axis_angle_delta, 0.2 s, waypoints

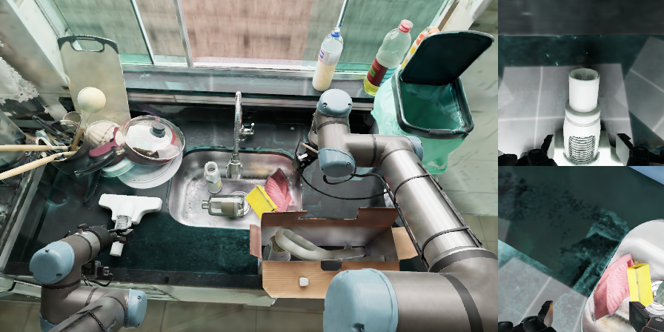R 662 -158 254, 0 0 -100, -49 87 0, 84. L 443 426 203, 50 0 -86, 1 100 0, 70. Camera 185 15 1135, 47 2 -88, 5 -100 0

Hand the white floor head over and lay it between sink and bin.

right position: 0.0 0.0 0.0; gripper: 8.5
left position: 0.5 -0.1 -2.3; rotation: 0.16 -0.12 -0.98 0.1; gripper: 7.0
